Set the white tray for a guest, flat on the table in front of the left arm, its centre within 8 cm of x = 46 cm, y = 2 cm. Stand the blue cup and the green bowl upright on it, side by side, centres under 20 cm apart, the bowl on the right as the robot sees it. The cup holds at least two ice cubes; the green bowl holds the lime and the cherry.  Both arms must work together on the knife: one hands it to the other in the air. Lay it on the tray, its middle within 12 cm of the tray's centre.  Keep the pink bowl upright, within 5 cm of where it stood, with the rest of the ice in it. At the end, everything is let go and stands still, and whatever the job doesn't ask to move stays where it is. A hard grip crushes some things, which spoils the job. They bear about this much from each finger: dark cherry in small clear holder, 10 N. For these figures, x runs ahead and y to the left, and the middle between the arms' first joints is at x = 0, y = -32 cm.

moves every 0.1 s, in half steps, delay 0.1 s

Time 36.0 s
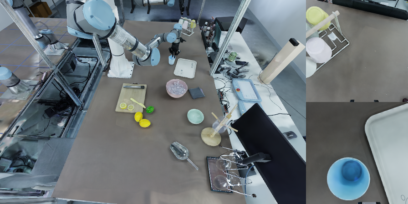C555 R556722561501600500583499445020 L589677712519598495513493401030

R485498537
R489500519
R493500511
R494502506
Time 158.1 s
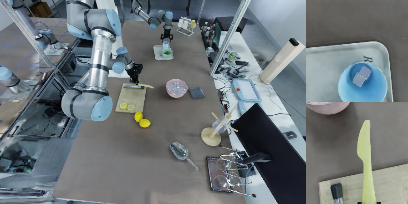C555 R467713451527596494476501403021 L541728636499600499600501501088

L492506503500514498500
L492506501500514500500
L494506500500510500500
L494504500500508500500
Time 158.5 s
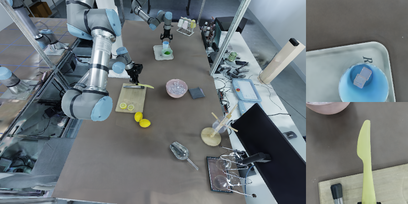C555 R467713451527596494476501403021 L540729637500600500600500496088

L496502500
hold
hold
hold
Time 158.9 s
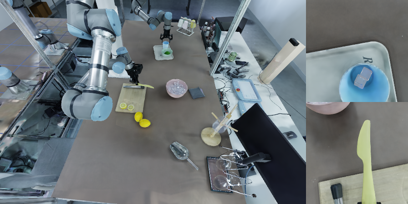C555 R467713451527596494476501403021 L540729637500600500600500494088

hold
L498508506
L501516514
L501524520
L504532528
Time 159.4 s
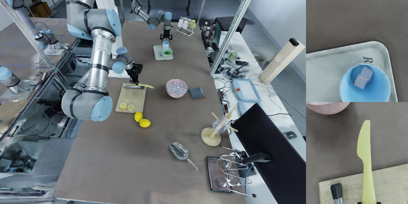C555 R467713451527596494476501403021 L540730637500600500600500493088

L504536528
L504536528
L502538528
L502538526
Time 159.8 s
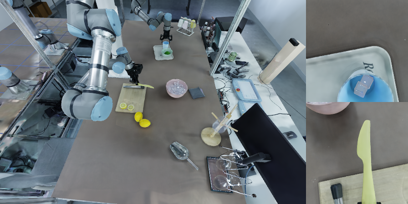C555 R467713451527596494476501403021 L540733640500600500600500492088

L501532520
L501526514
L501518510
L500512506
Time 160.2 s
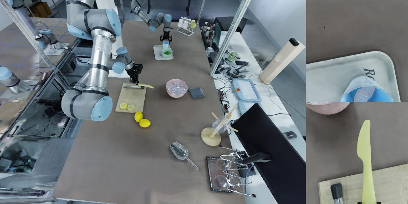C555 R467713451527596494476501403021 L540737642500600500600500492088

L500508504502500500460
L500506504502500500460
L500504504500500500460
hold
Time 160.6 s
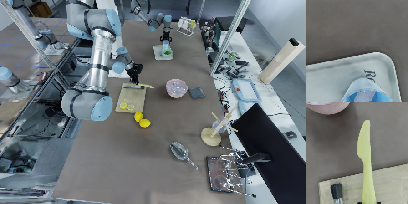C555 R467713451527596494476501403021 L540738643500600500600500492082

L500500502500500500460
L500500500500500500460
L500498500500500500460
hold
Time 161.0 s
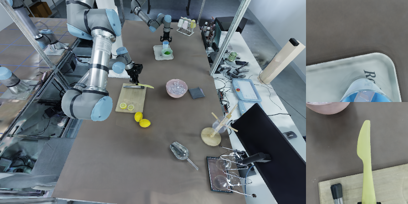C555 R467713451527596494476501403021 L540739643500600500600500492077

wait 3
L494490504
L487480509
L477480516
L469482518
L465486519
L463494521
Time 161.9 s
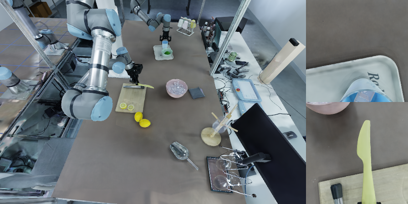C555 R467713451527596494476501403021 L538737645500600500600500492077

L461500521
L469506514
L479510510
L488508503
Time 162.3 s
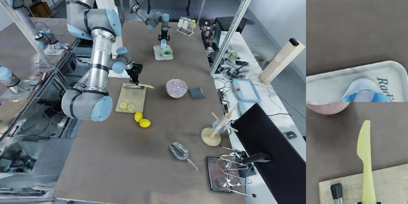C555 R467713451527596494476501403021 L533737647500600500600500492077

L494506500
L498502498500500500514
L498502500500500500512
L500500500500500500512
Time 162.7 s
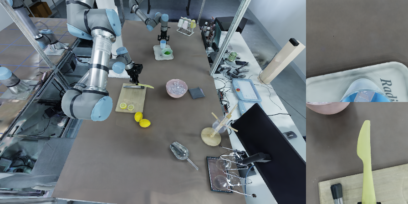C555 R467713451527596494476501403021 L532738648500600500600500492077

L500498500500500500512
L500498500500500500511
hold
hold
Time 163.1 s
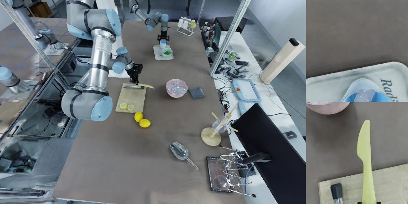C555 R467713451527596494476501403021 L532738648500600500600500492088

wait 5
L504458496
L507416491
L515414485
L522428478
L528450472500498500500
